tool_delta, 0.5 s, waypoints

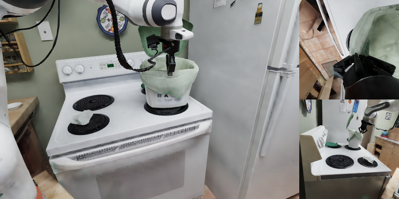R 82 210 738, -2 99 13, -3 -13 99, 5. Camera 396, -2 40 92, 100 6 0

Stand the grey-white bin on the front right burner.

R495501510501499503495
